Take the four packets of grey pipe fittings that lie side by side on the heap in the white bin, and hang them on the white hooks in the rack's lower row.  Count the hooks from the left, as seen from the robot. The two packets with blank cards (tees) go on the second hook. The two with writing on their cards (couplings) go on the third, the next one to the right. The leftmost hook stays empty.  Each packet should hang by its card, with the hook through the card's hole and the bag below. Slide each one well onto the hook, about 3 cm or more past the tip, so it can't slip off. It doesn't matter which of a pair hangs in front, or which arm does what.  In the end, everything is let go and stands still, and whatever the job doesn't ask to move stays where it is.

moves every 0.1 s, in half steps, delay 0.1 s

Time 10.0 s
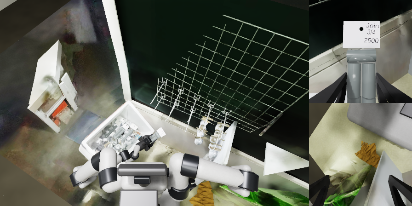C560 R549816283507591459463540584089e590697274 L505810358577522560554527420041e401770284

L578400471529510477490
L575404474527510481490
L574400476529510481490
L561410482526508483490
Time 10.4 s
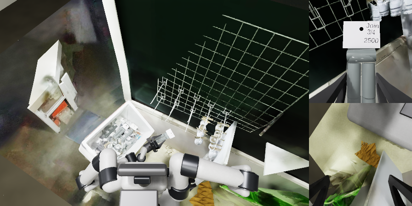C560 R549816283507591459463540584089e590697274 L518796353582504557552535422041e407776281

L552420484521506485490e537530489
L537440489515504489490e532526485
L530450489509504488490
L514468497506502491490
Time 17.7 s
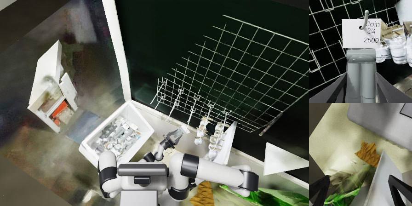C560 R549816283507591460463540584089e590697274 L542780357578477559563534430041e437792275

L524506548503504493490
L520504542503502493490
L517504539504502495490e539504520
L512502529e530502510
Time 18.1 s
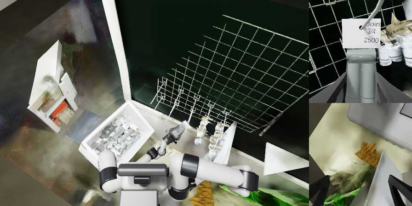C560 R549816283507591460463540584089e590697274 L546782365577472557564532430041e444793281

L507502520501500498490
L503502510501500498515
L500504506500500500515
L500504504499500502512
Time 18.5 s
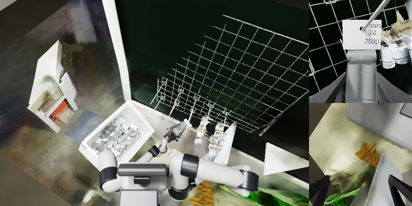C560 R549816283507591460463540584089e590697274 L548782368577469556564532430053e448793283

L501506503
L501506503
L501506503
L499504502
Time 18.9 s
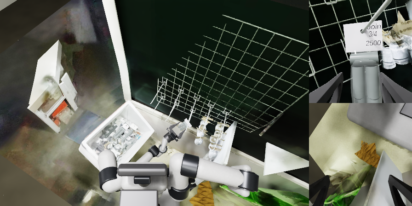C560 R549816283507591460463540584089e590697274 L547781368577469556564532430054e448793282

L486494492
L475482481
L454466464497508497500
L441460455491514494500
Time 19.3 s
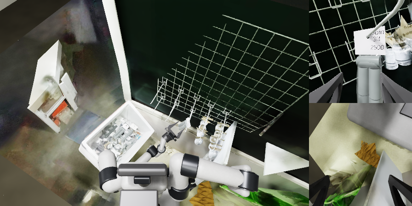C560 R549816283507591460463540584089e590697274 L542777366577468556564531430054e442792280

L438458451488522491500
L436462455486528488500
L436464461486528488500
L441460459486528486500
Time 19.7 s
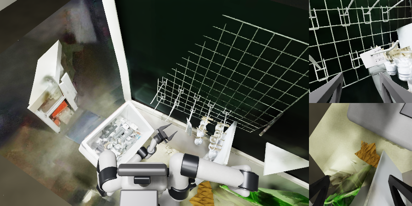C560 R549816283507591460463540584089e590697274 L531769359581466547555519419054e430790276

L450464463489526489500
L456470469493522491500e427460516
L468474477496516494500e439464523
L477480482497512497500
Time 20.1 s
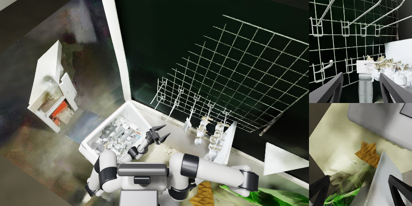C560 R549816283507591460463540584089e590697274 L520762353585463536542508410054e416784276

L489486489499506497500
L499494491
L500494494
L500494496
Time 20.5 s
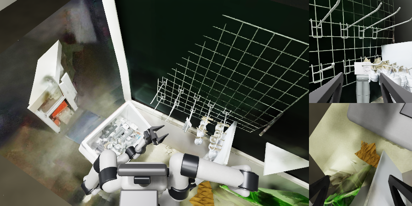C560 R549816283507591460463540584089e590697274 L519761352586462535540505409054e412781277

L500494494
L500494494
L500496496
hold
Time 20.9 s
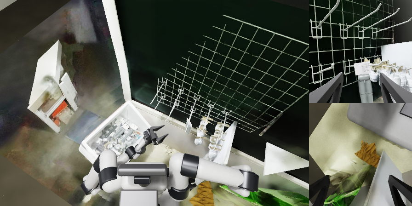C560 R549816283507591460463540584089e590697274 L518760352586462535540506408054e412781277

hold
hold
hold
hold
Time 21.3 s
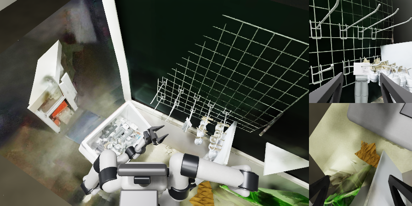C560 R549816283507591460463540584089e590697274 L518760352586462534539506408054e412781277

hold
hold
hold
hold
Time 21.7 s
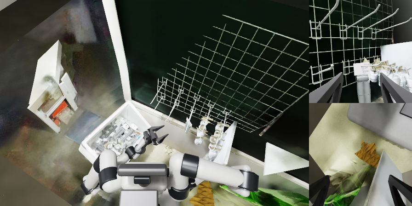C560 R549816283507591460463540584089e590697274 L518760352586462534539506408054e412781277

hold
hold
hold
L502510505499500502500e502502501
L506540522494498510500e503502508
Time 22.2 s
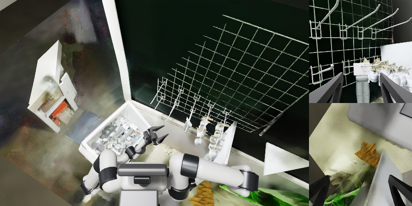C560 R549816283507591460463540584089e590697274 L519760351586462534539506408054e412781277

L510584545486494524500e506502517
L507632569478490539500e507504526
L494662586473484545500e510504534
L473684599470478553500e511502541
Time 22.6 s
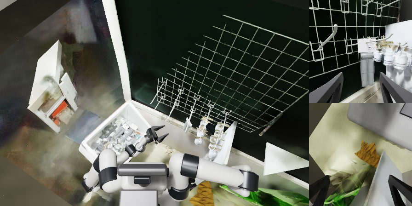C560 R549816283507591460463540584089e590697274 L520784362590488541542504409054e413781282

L449700607466476558500e514500546
L420704608465472561500e513498553
L392698603464468563500e514496555
L368686592464466563500e516494556
